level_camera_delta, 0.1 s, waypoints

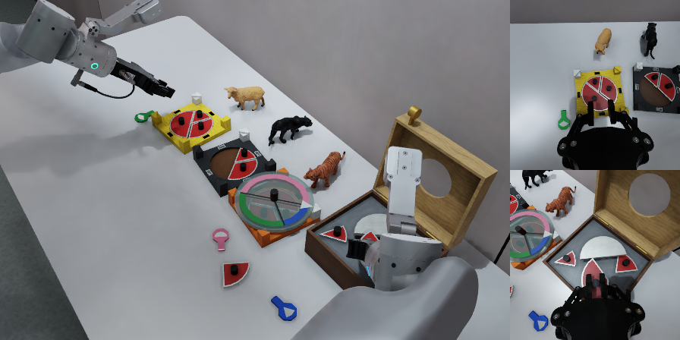R 176 617 466, 11 71 70, 99 0 -15, 12. L -178 595 829, 58 70 42, 61 -2 -79, 22. Camera 717, 0 70 71, 100 0 0

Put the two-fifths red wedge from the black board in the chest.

R502502498500500500488 L500500500500500500501
